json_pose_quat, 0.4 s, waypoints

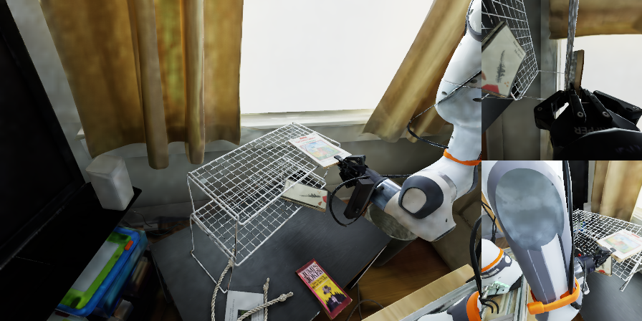R 512 -117 390, 99 11 -5, 5 2 100, 12. Camera 47 461 868, 72 -32 -62, -36 -93 7
{"arm": {"position": [0.512, -0.117, 0.390], "rotation": [0.462, 0.481, 0.544, 0.509], "gripper": 0.012}}

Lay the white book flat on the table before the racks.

{"arm": {"position": [0.517, -0.115, 0.386], "rotation": [0.450, 0.487, 0.549, 0.509], "gripper": 0.000}}
